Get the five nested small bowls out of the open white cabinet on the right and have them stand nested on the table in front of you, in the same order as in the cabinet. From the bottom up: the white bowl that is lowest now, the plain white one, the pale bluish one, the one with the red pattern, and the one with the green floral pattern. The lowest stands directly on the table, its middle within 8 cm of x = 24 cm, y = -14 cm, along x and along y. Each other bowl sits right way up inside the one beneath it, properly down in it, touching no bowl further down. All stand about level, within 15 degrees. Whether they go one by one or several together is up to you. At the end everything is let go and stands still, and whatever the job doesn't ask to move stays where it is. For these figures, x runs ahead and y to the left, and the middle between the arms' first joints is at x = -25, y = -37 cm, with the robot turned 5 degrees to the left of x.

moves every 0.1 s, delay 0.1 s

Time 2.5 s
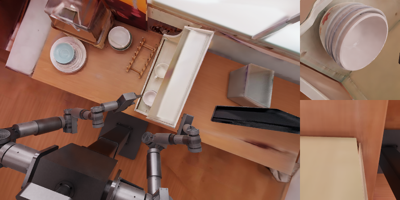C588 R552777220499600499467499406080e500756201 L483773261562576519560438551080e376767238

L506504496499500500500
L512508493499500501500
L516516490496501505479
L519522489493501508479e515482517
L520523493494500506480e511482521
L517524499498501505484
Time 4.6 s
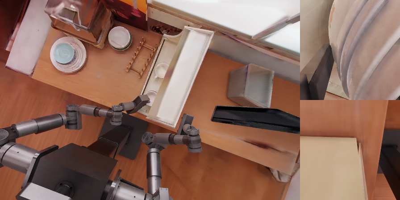C588 R552777220499600499467499406080e500756201 L499795256553584511566451557023e383758244

L500489500
L501488500
L501488500
L501493500
L501497501
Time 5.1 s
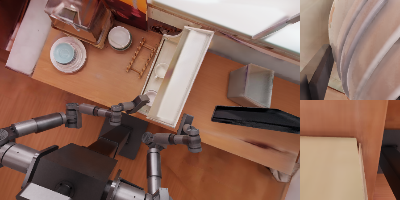C588 R552777220499600499467499406080e500756201 L498791256553584511566451557023e384756247

hold
hold
L500492500
L500486500
L498477502
L495469503
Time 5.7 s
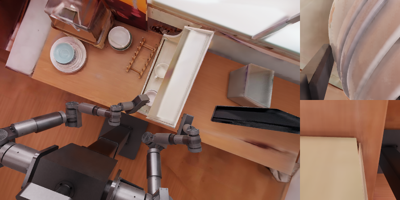C588 R552777220499600499467499406080e500756201 L497786256553584510567452557023e384755249

L483466508
L472466513
L461479519
L453490524
L449499527500502500490
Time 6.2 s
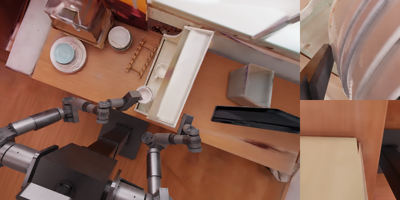C588 R552777220499600499467499406080e500756201 L484772262553584510567451556023e378754256

L450502528500505500490
L450504530500508500490
L450505530500510500490e454509513
L449508532500511500490e454507511
L451510530500512500490
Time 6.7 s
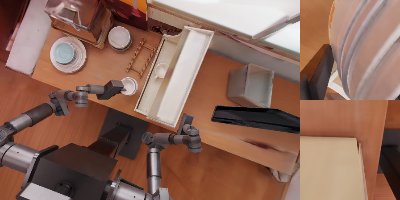C588 R552777220499600499467499406080e500756201 L458773276555584501575451545023e355759265

L450513531500511501490
L450515532500511501490
L454518531501509500490
L456520529501507500490
L461522524500504501490
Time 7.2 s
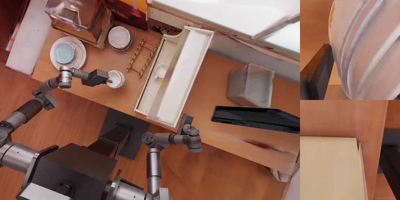C588 R552777220499600499467499406080e500756201 L431782291554583488583450525022e330759270

L466522521499502501490e475503495
L473522516e481505492
L480522512
L486520507
L491518504
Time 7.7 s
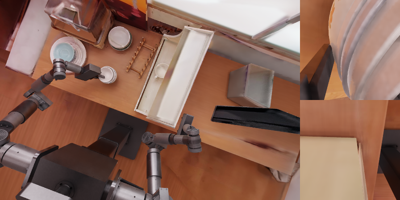C588 R552777220499600499467499406080e500756201 L420792299554583487583450524022e319760268

L495514501
L498510500
L499505500
hold
hold
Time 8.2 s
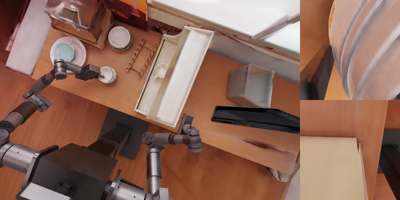C588 R552777220499600499467499406080e500756201 L418797300554583487583450524022e317761266

hold
L500500500500500500531
L500500500501500500531
L500500500500500500519
hold
hold
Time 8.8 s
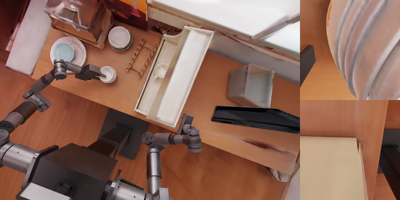C588 R552777220499600499467499406080e500756201 L418797300554583487583449523053e317761266

hold
L496494501
L492488502
L486479505
L481471507
L478467510
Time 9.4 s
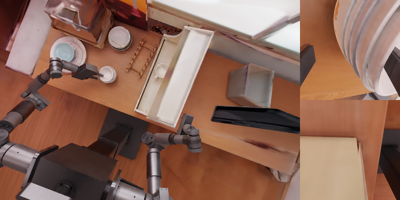C588 R552777220499600499467499406080e500756201 L413789301554583486583450523053e313758268

L477467512
L482474512
L486480510
L493490505
L498497503
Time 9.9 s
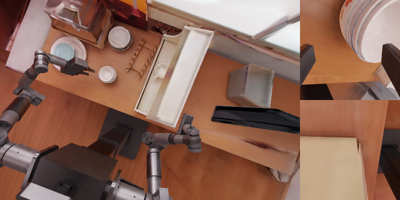C588 R552777220499600499467499406080e500756201 L405777305554583487583450523053e309752273

hold
hold
hold
hold
hold
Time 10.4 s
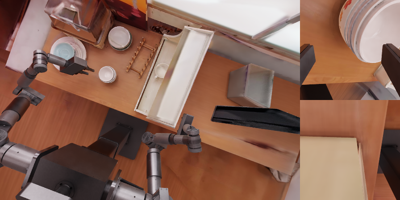C588 R552777220499600499467499406080e500756201 L404777306554583487583449523053e308752273

hold
hold
hold
hold
hold
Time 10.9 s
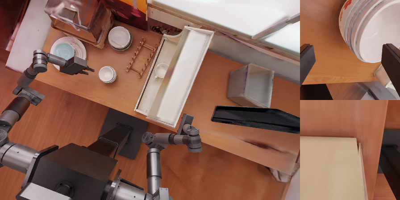C588 R552777220499600499467499406080e500756201 L404777306554583487583449523053e308752273

hold
hold
hold
hold
hold
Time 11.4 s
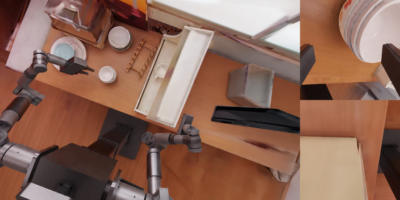C588 R552777220499600499467499406080e500756201 L404777306554583487583449523053e308752273

done
